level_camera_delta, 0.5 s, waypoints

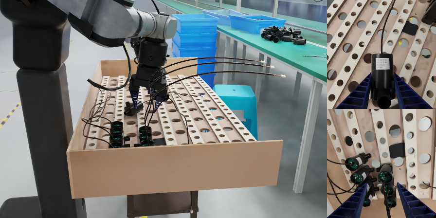R -62 397 1012, -16 98 9, 98 16 -7, 64. L -19 437 1274, 33 81 -48, -83 1 -55, 46. Camera 558, 0 37 93, 100 0 0

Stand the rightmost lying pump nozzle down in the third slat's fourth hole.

R527427547522547544501 L477440444476500485454
